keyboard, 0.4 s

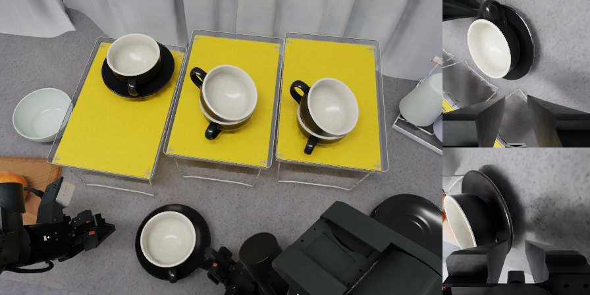R -37 717 84, -70 68 22, 56 72 -41, 24. L -218 627 137, 50 80 32, -81 57 -16, 26. Camera 752, -2 90 43, 100 2 0

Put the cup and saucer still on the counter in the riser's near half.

L> d17 f63 s40 k11 q5 l14 x1
